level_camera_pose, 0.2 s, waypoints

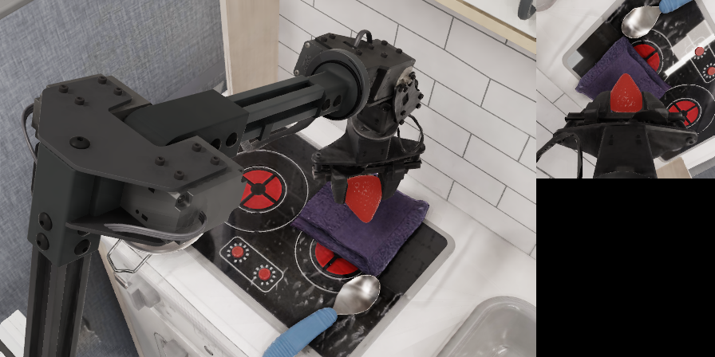R 92 540 384, 1 100 0, -99 1 -12, 37. Camera 606, 0 81 59, 100 0 0
R523635346501600500401501488037

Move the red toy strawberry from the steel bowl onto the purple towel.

R523637347501600502401501488025
